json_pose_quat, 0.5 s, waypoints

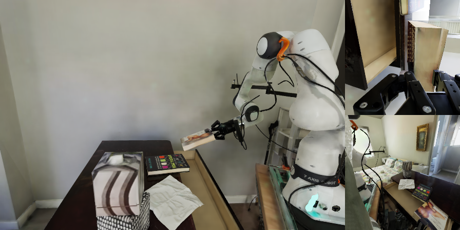R 416 -348 117, 83 38 -41, 37 18 91, 30. Camera 282 672 507, 34 -90 -26, -93 -37 5
{"arm": {"position": [0.416, -0.348, 0.117], "rotation": [0.295, 0.450, 0.708, 0.457], "gripper": 0.030}}

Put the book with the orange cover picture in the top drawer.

{"arm": {"position": [0.449, -0.341, 0.036], "rotation": [0.248, 0.473, 0.751, 0.388], "gripper": 0.000}}
